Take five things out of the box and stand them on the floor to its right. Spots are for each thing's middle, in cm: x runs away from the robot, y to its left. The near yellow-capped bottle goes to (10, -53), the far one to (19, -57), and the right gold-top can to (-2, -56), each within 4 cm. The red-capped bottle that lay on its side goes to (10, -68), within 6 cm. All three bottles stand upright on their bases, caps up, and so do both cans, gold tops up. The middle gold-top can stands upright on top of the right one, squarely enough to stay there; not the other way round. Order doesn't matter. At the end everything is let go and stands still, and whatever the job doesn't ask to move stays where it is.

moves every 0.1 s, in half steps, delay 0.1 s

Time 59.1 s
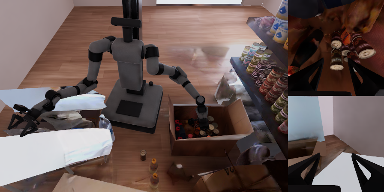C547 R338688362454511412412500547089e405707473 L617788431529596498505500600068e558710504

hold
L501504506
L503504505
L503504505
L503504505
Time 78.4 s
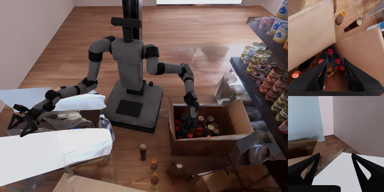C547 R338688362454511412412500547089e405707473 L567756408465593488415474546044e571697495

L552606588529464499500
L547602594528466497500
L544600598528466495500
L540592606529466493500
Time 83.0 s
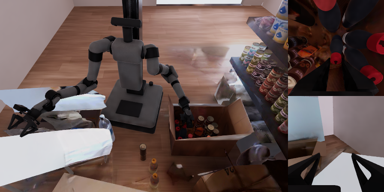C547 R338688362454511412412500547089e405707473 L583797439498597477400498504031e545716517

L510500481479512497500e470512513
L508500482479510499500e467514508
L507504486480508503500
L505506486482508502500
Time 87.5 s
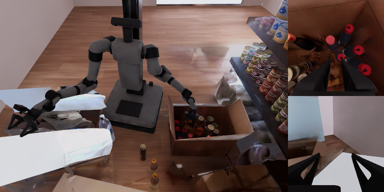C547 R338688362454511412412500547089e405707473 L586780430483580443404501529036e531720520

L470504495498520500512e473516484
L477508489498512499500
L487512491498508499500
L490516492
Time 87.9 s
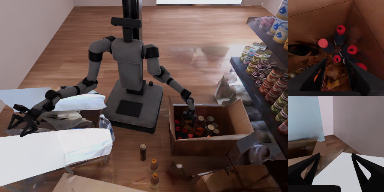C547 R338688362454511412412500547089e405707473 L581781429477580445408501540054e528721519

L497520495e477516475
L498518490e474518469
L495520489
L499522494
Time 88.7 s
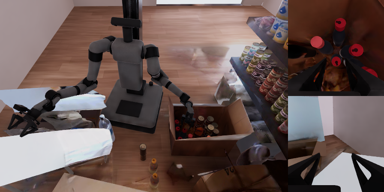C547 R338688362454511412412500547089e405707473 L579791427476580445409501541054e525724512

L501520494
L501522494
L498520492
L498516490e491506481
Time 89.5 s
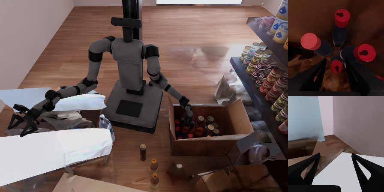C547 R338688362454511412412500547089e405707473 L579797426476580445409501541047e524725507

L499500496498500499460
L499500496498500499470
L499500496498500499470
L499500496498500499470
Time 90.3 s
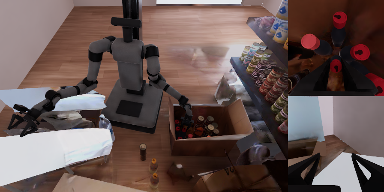C547 R338688362454511412412500547089e405707473 L578792426476580445409501541030e520725507

L505420503
L501418506
L502408508
L499398506
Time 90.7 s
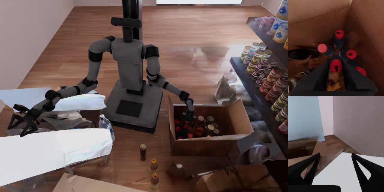C547 R338688362454511412412500547089e405707473 L579775427477581445409502541030e518725509

L512388489498496499490
L526382471496492499490
L541380455490490494490
L552374442487490489490e570492481
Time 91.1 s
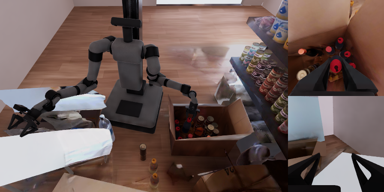C547 R338688362454511412412500547089e405707473 L583754424481579442406503535030e521724508

L549390449489490488490e576488490
L547402458491490488490
L539420466491490490490
L529430466492494492490e549486490
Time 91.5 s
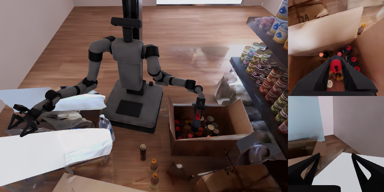C547 R338688362454511412412500547089e405707473 L592738417489577437404509527030e531723505

L514458482496498493490e538488505
L507480494499500494490
L502496501
L504496501
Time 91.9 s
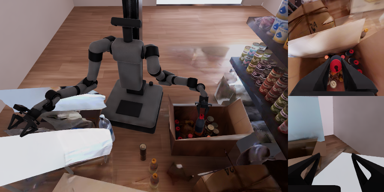C547 R338688362454511412412500547089e405707473 L594731413492576435404513526030e536721504

L504496501
L504496501
L504496501
hold
hold
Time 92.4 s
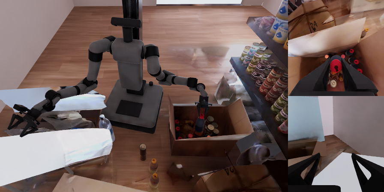C547 R338688362454511412412500547089e405707473 L594731414493576435404513525030e536721503

hold
L513476485495496495490
L524452472490492492490
L538412452486488485490
L546390444484486483490e560478461
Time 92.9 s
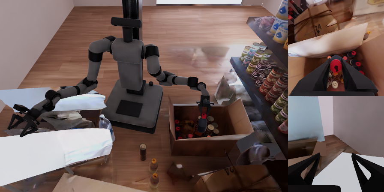C547 R338688362454511412412500547089e405707473 L599723409500572431403518519030e540720500

L538372435483486481490e574466455
L525370434486490485490
L500382414489494488490
L479394396492498492490
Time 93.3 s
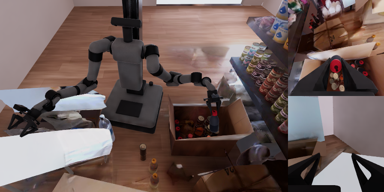C547 R338688362454511412412500547089e405707473 L605699397514564425404529506030e551713489

L448442379500506498490
L440474379502508500490
L426522390508510500490
L421546404510510498490
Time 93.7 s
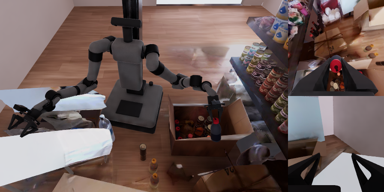C547 R338688362454511412411500546089e405707473 L592695373509566426405528513030e558707475

L420566423512510497490
L416576434512508497490
L413584447512508497490
L408588452512508497490
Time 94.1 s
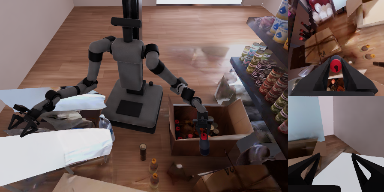C547 R338688362454511412411500546089e405707473 L574710359506573431407529522030e555707467

L405588463512508497490
L402584468510506498490
L397584473508506498490
L394584478506506501490
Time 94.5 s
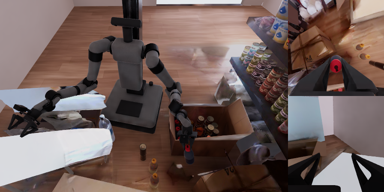C547 R338688362454511412411500546089e405707473 L557727354505577437409529528030e548710463

L388584486505508503490
L384580487503510503490
L380578488501510506490
L379578492502508510490
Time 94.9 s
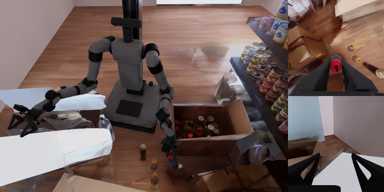C547 R338688362454511412411500546089e405707473 L532747351499580440410525535030e534716461

L375574493501508514490
L373574495500510516490
L370574498500510518490e435514503
L366574499501508520490e436508499
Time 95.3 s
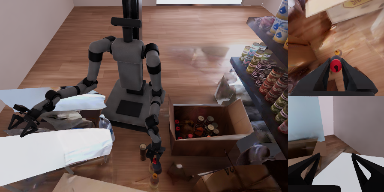C547 R338688362454511412411500546089e405707473 L510761350489580441410517539030e520719461

L354574498500508525490
L349570497498508527490
L379576500497508521490
L410582501497506515490
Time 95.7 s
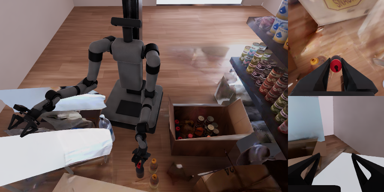C547 R338688362454511412411500546089e405707473 L487775350476577441410505543030e509720460

L456574498499504506490
L484562494
L495538487
L491524488
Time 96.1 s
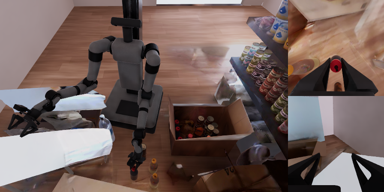C547 R338688362454511412411500547089e405707473 L481793351473577442410502544030e504717457

L486512491
L486510491
L488506493
L486504493
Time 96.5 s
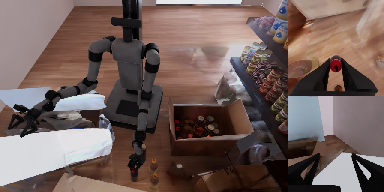C547 R338688362454511412411500547089e405707473 L481797351472577442410501544030e504715453

L486500493
L488500493
L488496493
L490494492
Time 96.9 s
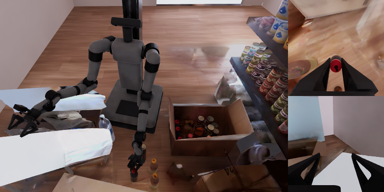C547 R338688362454511412411500547089e405707473 L481799351472576442410501544030e503714452

L490492492
L488492493
L488492493
L490492492
L492494494
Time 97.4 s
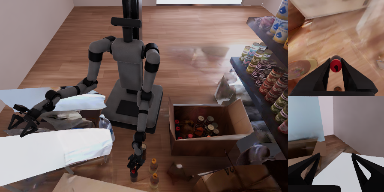C547 R338688362454511412411500547089e405707473 L480798350472576441410501544030e503714452

L496498499
L496502501
L499502502
L499504502
L497502503
L498502500
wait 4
L500508500
L500512498
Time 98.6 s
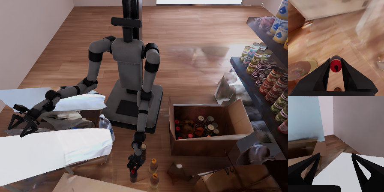C547 R338688362454511412411500547089e405707473 L479798350471576441411501545030e503713451

L501512498
L508510498
L506510501
L507510504
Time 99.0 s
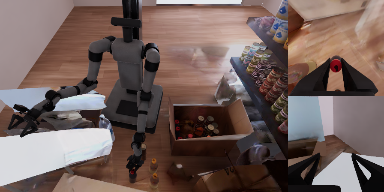C547 R338688362454511412411500547089e405707473 L478799349471575441411501546030e503711448

L510510506
L510512506
L510510506
L510510506
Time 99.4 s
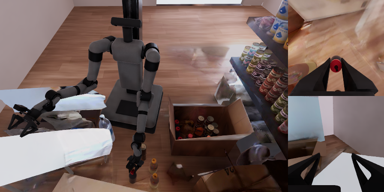C547 R338688362454511412411500547089e405707473 L478799349470575441411501546030e502711448

L508510506
L507506502
L507506502
L505504503
L500504502
L500504502
L500504502
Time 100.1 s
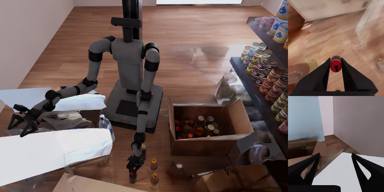C547 R338688362454511412411500547089e405707473 L479799349471575440411501545030e502711448

L500504502
hold
hold
L500504502
L500504502
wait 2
L499502502500498500525
L499502502500498500525
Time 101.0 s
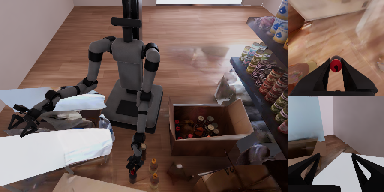C547 R338688362454511412411500547089e405707473 L479799349471575440411501545031e502711448

L500502502500500500523
L500500498498500500505
L497486495500500500500
L497478495
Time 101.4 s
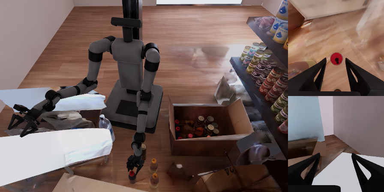C547 R338688362454511412411500547089e405707473 L480799349473576441410502543054e502712449

L493466496504502501500
L494466501506502501500
L499442502504498501511
L497424503502498501511
